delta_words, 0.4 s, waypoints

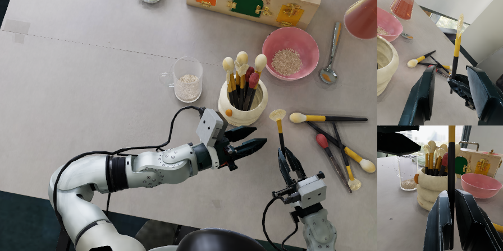R 194 786 147, -37 -4 93, 93 -5 37, 6. L 130 737 172, 92 12 38, 37 -59 -71, 35. Camera 908, 0 97 25, 100 0 0

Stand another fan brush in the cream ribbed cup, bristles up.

R left 5 down 1 ccw 1 close 6 L right 2 up 9 tipaway 1 tipright 1 close 1
